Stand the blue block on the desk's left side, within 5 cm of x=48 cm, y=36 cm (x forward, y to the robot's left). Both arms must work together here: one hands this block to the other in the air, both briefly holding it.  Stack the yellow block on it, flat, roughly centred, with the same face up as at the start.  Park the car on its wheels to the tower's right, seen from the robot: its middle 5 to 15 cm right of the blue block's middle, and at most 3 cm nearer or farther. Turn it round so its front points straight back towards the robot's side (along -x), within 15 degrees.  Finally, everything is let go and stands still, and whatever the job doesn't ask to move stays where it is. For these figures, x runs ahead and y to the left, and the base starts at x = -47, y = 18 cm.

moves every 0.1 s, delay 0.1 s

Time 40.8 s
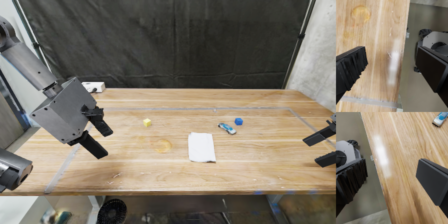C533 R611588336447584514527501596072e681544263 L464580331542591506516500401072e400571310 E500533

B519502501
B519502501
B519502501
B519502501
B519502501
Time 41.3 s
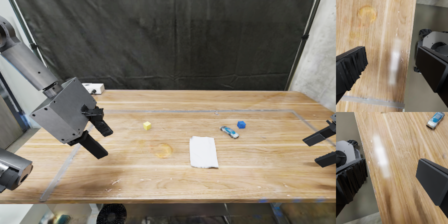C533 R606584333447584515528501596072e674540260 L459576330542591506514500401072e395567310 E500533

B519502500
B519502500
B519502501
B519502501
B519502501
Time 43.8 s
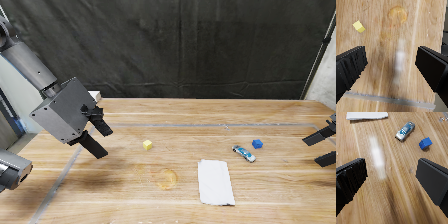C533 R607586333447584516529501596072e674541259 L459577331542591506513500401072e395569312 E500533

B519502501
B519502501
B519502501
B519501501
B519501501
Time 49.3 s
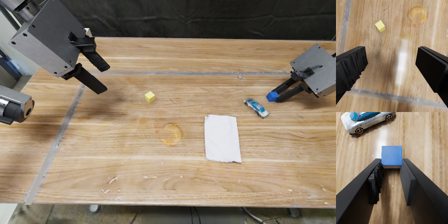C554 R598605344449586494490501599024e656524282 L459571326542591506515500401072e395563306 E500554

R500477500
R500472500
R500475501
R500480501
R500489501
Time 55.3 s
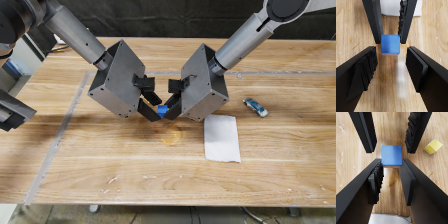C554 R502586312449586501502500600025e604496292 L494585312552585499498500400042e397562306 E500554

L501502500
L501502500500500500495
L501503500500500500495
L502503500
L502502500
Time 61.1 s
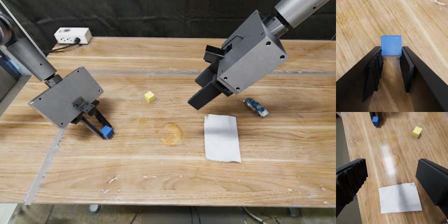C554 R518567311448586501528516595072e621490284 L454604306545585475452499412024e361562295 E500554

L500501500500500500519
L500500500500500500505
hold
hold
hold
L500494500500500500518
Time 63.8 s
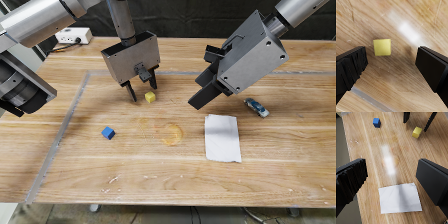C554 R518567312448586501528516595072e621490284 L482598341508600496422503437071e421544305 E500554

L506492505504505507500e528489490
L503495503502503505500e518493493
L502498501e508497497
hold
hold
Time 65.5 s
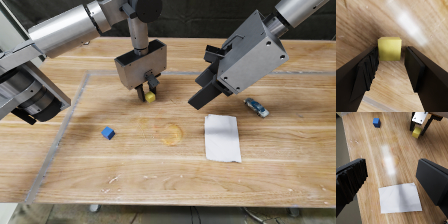C554 R518567312448586501528516595072e621490284 L483605343500600500427500431027e428547303 E500554

L500500500500500500494
hold
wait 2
L500493500500500500507
L500486500
L501477501
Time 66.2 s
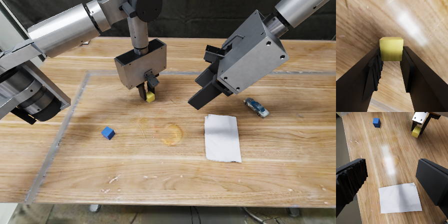C554 R518567312448586501528516595072e621490284 L483603343500600501427500431025e428546303 E500554

L501472500
L501475500
L501480501
L500489501
L500497500
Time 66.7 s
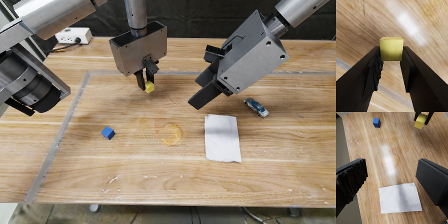C554 R518567312448586501528516595072e621490284 L483591343500600501427501431025e431539302 E500554

hold
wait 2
L500500498e500500500
L499501494499499500500e496502502
L498502489498498499500e492505504
L497502484497497499500e487508506
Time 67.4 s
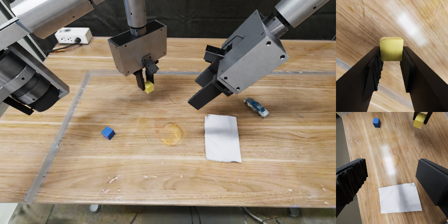C554 R518567312448586501528516595072e621490284 L483592341500600500428500430025e428540302 E500554

L494503480496496499500e483509506
L491502476496495499500e479511507
L486501474497495500500e476513507
L483501472498495500500e474515507
L479500471499494500500e471515506
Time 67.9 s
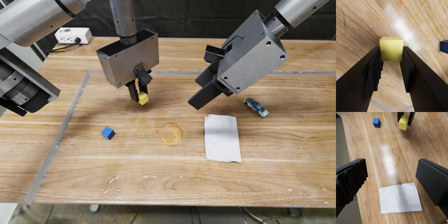C554 R518567312448586501528516595072e621490284 L477592327501600494435496424025e418545306 E500554

L475500472499494500500e470515505
L472500474500494500500e471515503
L471500475502494501500e472514502
L471500478503494501500e474512501
L471501481503494501500e475511500
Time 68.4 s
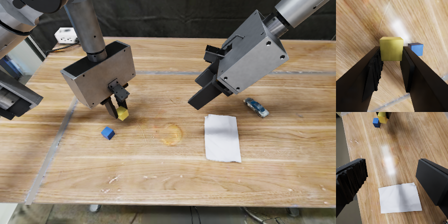C554 R518567312448586501528516595072e621490284 L463592313501600496445497416025e404552307 E500554

L473501484503495501500e478510499
L478501487503496500500e482508499
L484501490502496500500e486506499
L490501495e492503499
L496501498e497501500
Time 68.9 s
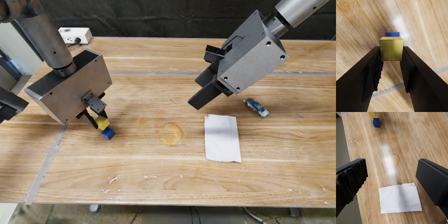C554 R518567312448586501528516595072e621490284 L453592307500600500452500412025e395556307 E500554

hold
hold
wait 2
L503505499
L506510497
L504513497
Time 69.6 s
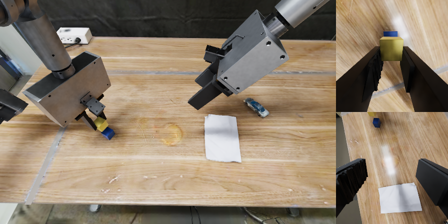C554 R518567312448586501528516595072e621490284 L453594306500600499452499412025e395557307 E500554

L502513498
L501509499
L500506500
L500503500501500500520
L500501500501500500520
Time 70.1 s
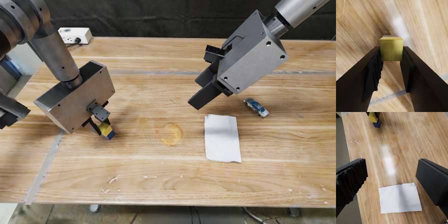C554 R518567312448586501528516595072e621490284 L454598306500600500452500412039e395560306 E500554

L500500500500500500505
hold
hold
hold
L500492500500500500514
L500484500500500500514
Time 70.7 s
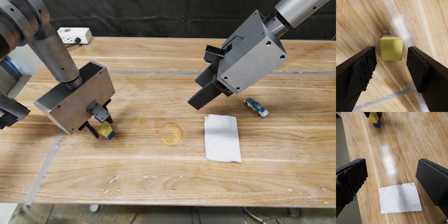C554 R518567312448586501528516595072e621490284 L454597306500600500452500412055e395558306 E500554

L493470502500500500517
L486460503500500500513
L478457506
L471458508
L469459509
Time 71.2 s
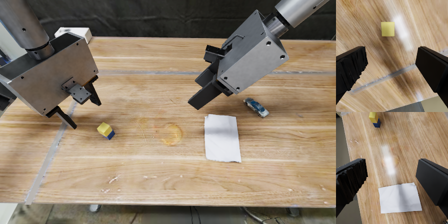C554 R518567312448586501528516595072e621490284 L445578308499600500452500412071e393548307 E500554

L468459508
L473464507
L478470506
L483477504
L486481503
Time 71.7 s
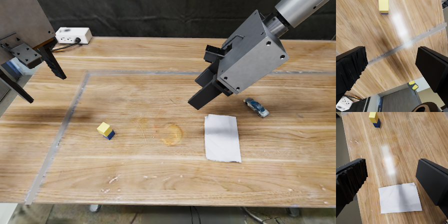C554 R518567312448586501528516595072e621490284 L431561311500600500452500412071e386539307 E500554

L492490502
L498497501e495495498
Le496496499
hold
hold
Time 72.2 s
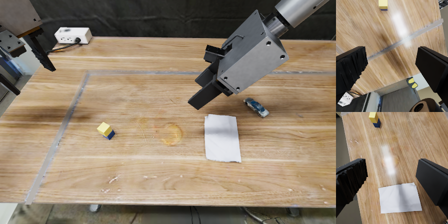C554 R518567312448586501528516595072e621491284 L429558312499600500452500412071e384536306 E500554

hold
R510509508499504497500e499501501
R539531525494514488500e500503503
R574553539490525479500e500505506
R601562545489533473500e500506507
R612556538490535471500e500506507
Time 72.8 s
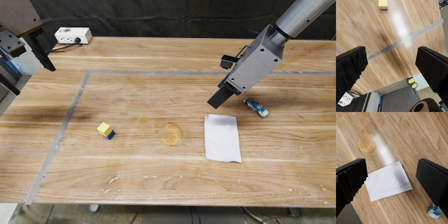C554 R546586326475597503562514577072e621492285 L429558312499600500452500412071e384535306 E500554

R602540525492531475500e500505506
R566522513496520484500e500503504
R526508505499508493500e500502502
R504502500
hold
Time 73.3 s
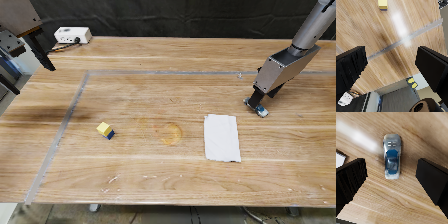C554 R576597333501600500585500553072e622494287 L429558312499600500452500412071e384535306 E500554

hold
hold
R500506501
R501512501
R501508500
R500509500499499500489
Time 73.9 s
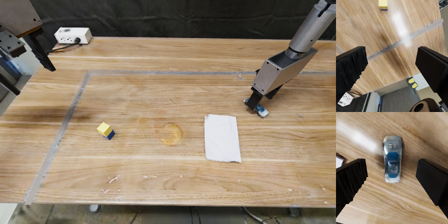C554 R576599333501600500585499553072e621495288 L429558312499600500452500412071e384535306 E500554

R500513501500499500489
R501509500
R501508500500500500489
R500512500500500500489
R500508499
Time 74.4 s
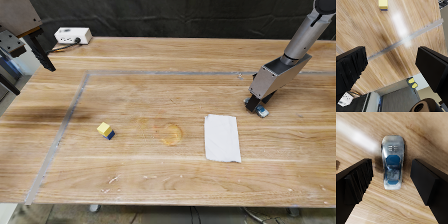C554 R575605333501600500584499554053e621497290 L429558312499600500452500412071e384535306 E500554

R500505499499500500495
R500505500
R500503500500500500478
R501501500500500500479
R500500500500500500493
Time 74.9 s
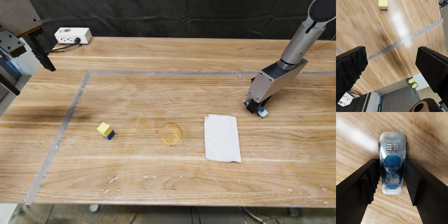C554 R576607333501600499584500554032e621497291 L429558312499600500452500412071e384535306 E500554

R500500500500500500495
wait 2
R500493500500500500506
R500485500
R500477500
R499472501
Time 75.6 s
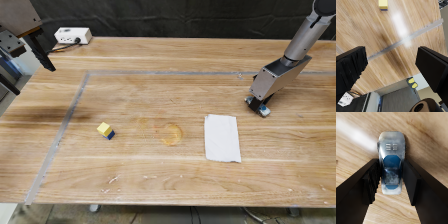C554 R576601333501600499584500554032e621496289 L429558312499600500452500412071e384535306 E500554

R499475501500494501500
R499480501500488501500
R500490501501484500500
R500497501501482500500
R500500500500473500500
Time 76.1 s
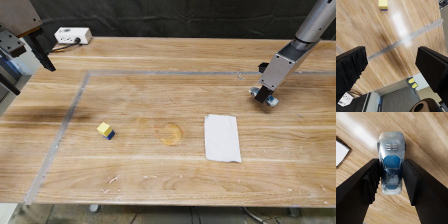C554 R576593333501600500570500572032e623494287 L429558312499600500452500412071e384535306 E500554

R500500500500465500500
R500500500500463500500
R499500500500462500500
R499500500500471500500
R500500500500480500500
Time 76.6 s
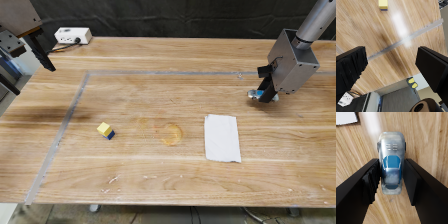C554 R576593334501600500512500599032e625497288 L429558312499600500452500412071e384535306 E500554

R500501500499489500500
hold
hold
hold
hold
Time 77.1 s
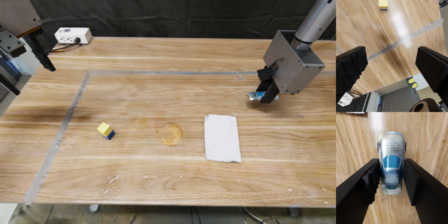C554 R576593333501600500502500600032e623497289 L429558312499600500452500412071e385535306 E500554

R498499501501499500500e498499500
R490497505502494499500e490499503
R478495510502487498500e479500507
R466493512503481497500e468501510
R455493512504476496500e460502511
R443494509503472496500e451504511
R434497503502469497500e445508510
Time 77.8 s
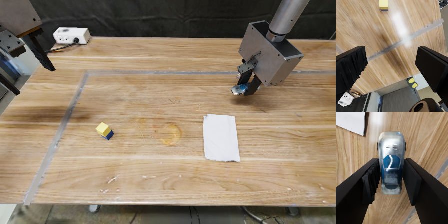C554 R556589339505600507464496593032e607499293 L429558312499600500452500412071e384535306 E500554

R427501496502466497500e442512507
R422504487501465497500e439516504
R419508477499465497500e437520500
R421512469497466498500e439522496
R426515461496467499500e443524491
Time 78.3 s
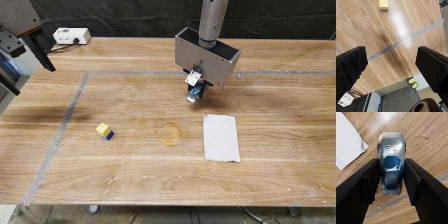C554 R515591331504599510414498552032e577507294 L429558312499600500452500412071e384535306 E500554

R433517456495469500500e449524488
R441517454495473500500e454523486
R452516456495477500500e461521485
R463513461495481500500e470518486
R474510470496486500500e478514489
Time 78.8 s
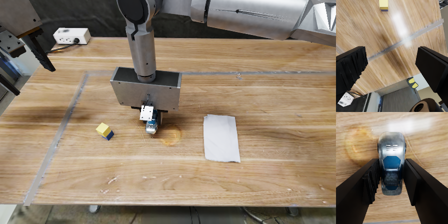C554 R487599309501600502400501506032e555517288 L429558312499600500452500412071e384536306 E500554

R485506482498492500500e488508493
R494503493e496503498
R499500498
hold
hold
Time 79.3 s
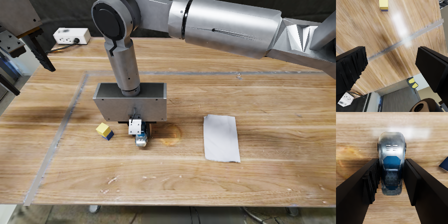C554 R483601304501600501400501499032e550521286 L429558312499600500452500412071e384536306 E500554

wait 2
R500505500
R500510500
R500512500
R500512500
R500509500
R501506500
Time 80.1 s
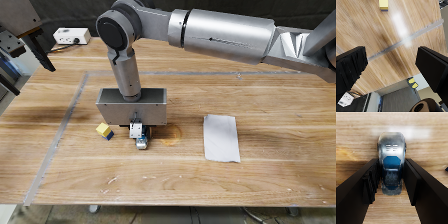C554 R483606304501600500400501498032e550523286 L429558312499600500452500412071e384536306 E500554

R501503500500500500520e503505504
R500501500500500500520e502504503
R499500499499500501506
hold
hold
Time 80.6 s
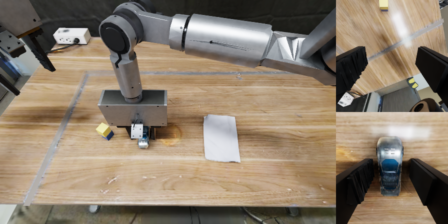C554 R483606305501600500400501499052e551524287 L429558312499600500452500412071e384536306 E500554

hold
R500493500500500500514
R500486500500500500514
R500474500500500500510
R500464500500500500506
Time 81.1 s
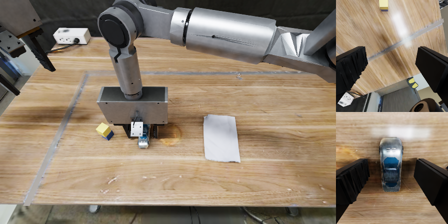C554 R484601305501600500400501499070e551521286 L429558312499600500452500412071e384535306 E500554

R499464501
R499468501
R499474500
R499478500
R499488500
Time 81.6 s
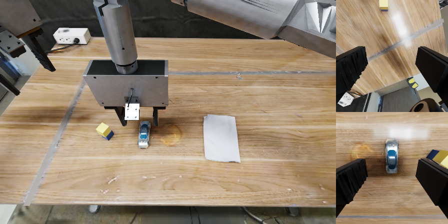C554 R484585305501600500400501499072e549516282 L429558312499600500452500412071e384535306 E500554

R499497500
hold
hold
hold
hold
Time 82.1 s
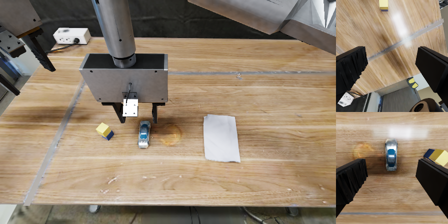C554 R483584305501600501400501499072e549515281 L429558312499600500452500412071e384535306 E500554

hold
hold
hold
hold
hold
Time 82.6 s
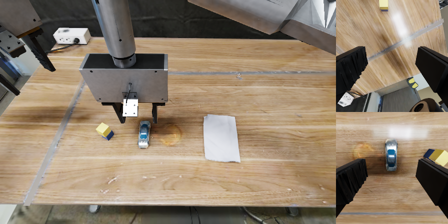C554 R483584305501600500400501499072e549515281 L429558312499600500452500412071e384535306 E500554

hold
hold
hold
hold
hold
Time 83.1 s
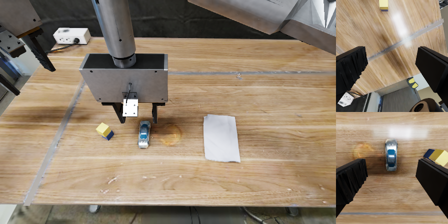C554 R483584305501600500400501499072e549515281 L429558312499600500452500412071e384535306 E500554

done
